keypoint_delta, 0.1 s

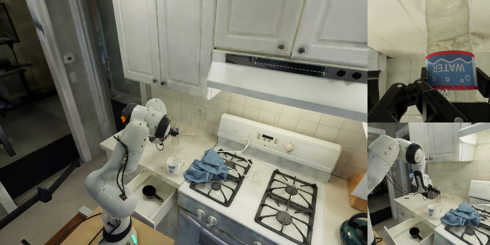R -66 860 1279, 64 54 55, -65 0 76, 59. Camera 980, 0 52 86, 100 0 0

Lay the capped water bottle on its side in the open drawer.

R503462492473501529525501469
